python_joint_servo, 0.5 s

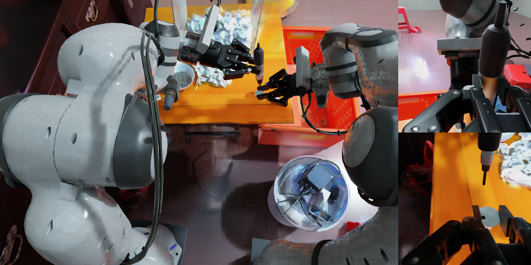R joints -19 21 11 -120 59 112 42, 542 -90 553, -2 85 -53, 100 1 -2, 30. L joints -17 14 17 -120 -82 92 -47, 532 -55 708, -8 -98 -19, -100 8 0, 26. Camera 65 1 1310, 37 12 -92, 15 -99 -7
right.servo_j([-0.328, 0.369, 0.197, -2.103, 1.024, 1.949, 0.739])
right.gripper.move(0.030)
left.servo_j([-0.293, 0.243, 0.298, -2.096, -1.432, 1.601, -0.826])
left.gripper.move(0.026)

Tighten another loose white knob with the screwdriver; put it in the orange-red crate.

right.servo_j([-0.333, 0.331, 0.203, -2.134, 1.058, 1.947, 0.727])
right.gripper.move(0.000)
left.servo_j([-0.292, 0.246, 0.298, -2.087, -1.430, 1.598, -0.830])
left.gripper.move(0.000)
